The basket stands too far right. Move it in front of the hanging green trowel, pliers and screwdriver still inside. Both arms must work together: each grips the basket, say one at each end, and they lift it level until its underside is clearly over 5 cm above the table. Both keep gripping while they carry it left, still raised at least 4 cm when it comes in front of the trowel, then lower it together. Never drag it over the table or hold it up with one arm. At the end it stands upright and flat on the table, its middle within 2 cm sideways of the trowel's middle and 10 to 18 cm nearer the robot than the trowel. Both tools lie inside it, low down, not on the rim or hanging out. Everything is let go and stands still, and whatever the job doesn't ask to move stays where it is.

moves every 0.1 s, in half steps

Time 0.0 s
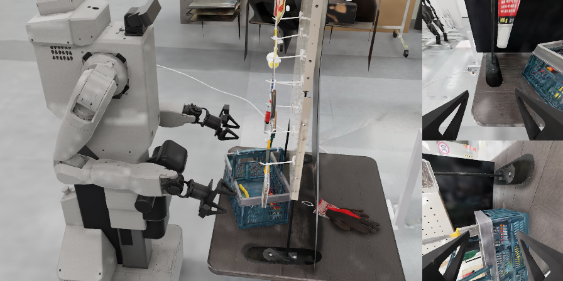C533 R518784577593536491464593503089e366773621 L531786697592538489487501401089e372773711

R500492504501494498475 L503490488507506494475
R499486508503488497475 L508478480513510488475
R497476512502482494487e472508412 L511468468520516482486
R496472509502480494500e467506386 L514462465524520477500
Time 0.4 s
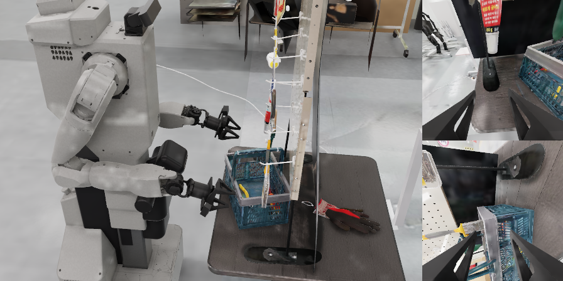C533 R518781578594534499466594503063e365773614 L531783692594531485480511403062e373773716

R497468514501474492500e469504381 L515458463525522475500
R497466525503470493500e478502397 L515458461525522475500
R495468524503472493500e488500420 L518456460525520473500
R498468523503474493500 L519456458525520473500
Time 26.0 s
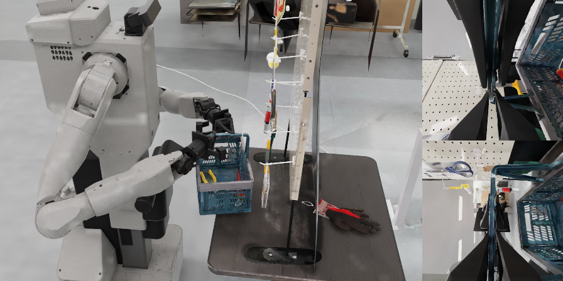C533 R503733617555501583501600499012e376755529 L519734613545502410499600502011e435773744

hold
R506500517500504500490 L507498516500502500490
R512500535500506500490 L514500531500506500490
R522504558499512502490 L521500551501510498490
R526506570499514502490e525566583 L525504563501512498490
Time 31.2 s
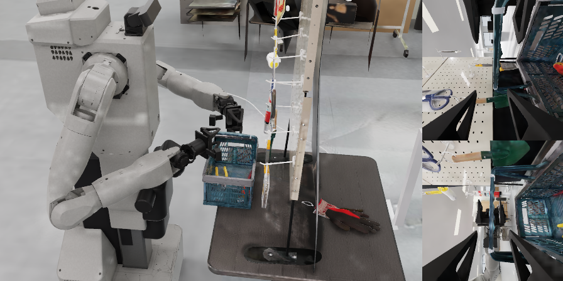C533 R507754643572500569500600499059e371771558 L528751651524499403501600499058e432754774

R466498461 L485512548
R475496466 L489508539
R482496474 L490508526
R488496476 L489508522
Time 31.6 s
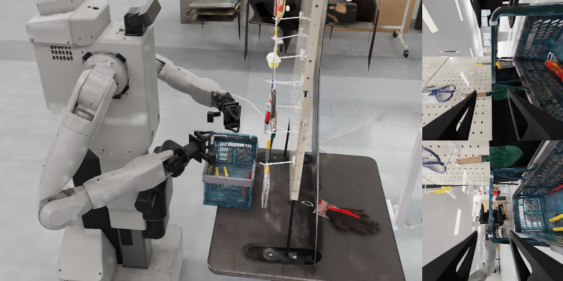C533 R502754638572501569499600499059e365766553 L526752658524500403501600500058e429748780

R491494479 L492506520e499474523
R491492479 L495504519e501472524
R491494479 L497504518
R493494480 L497504518
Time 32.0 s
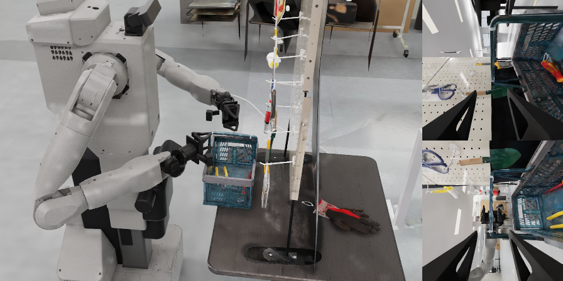C533 R499754636572501569499600499059e363764551 L525752661523500403501600500058e429744784

R493494480 L495504517
R494492483 L495506513
R499492487 L499506508
R502494490 L500504504e503490508
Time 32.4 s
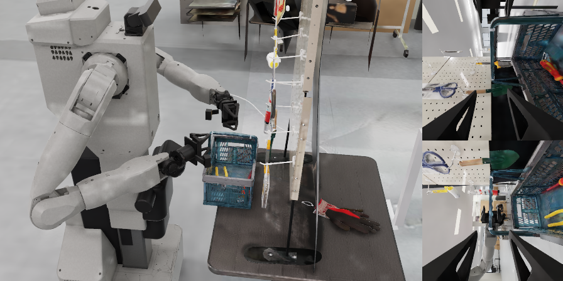C533 R498754635572501569499600499059e361763550 L524752663523500403501600500058e428743785

R504492491 L499504502e504490506
R506492491 L501504503
R506492491 L505500504
R504492491
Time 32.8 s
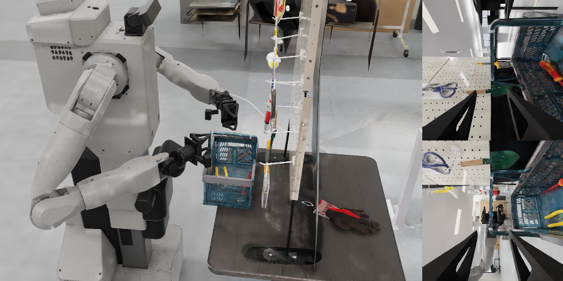C533 R498754634572501569500600499059e361763550 L524753663523500403501600500058e428742786

R502494494
R501496496
hold
hold
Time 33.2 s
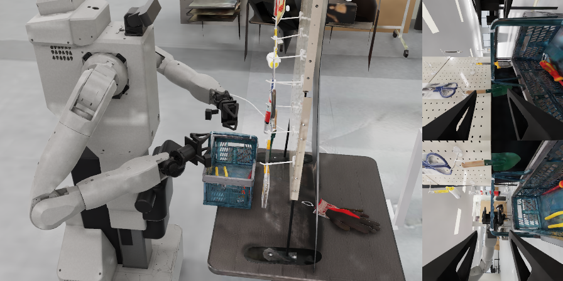C533 R498753634573501569500600499059e361763549 L524752663523500403501600500058e428742786

hold
hold
hold
hold
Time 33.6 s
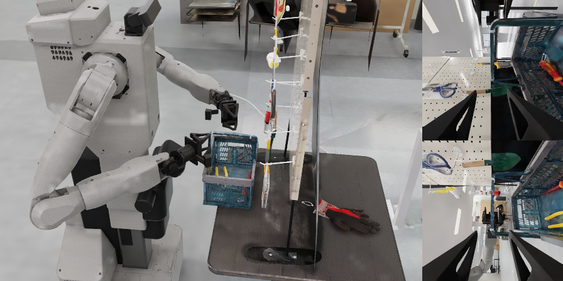C533 R498753634573501569500600499059e361763549 L524753663523500403501600500058e428742786

hold
hold
hold
hold
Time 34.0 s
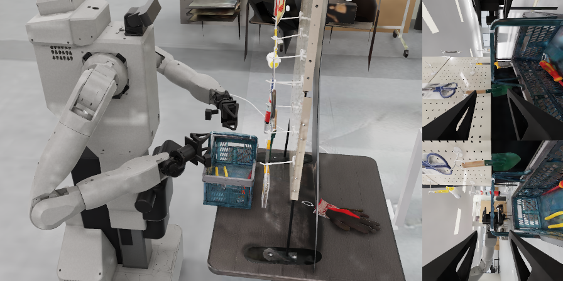C533 R498753634573501569500600499059e361763549 L524753663523500403501600500058e428742786

hold
hold
hold
hold
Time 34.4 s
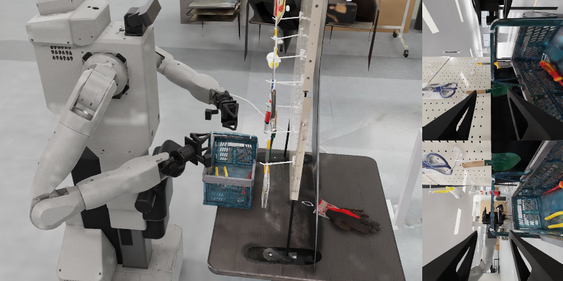C533 R498753634573501569500600499059e361763549 L524753663523500403501600500058e428742786

done
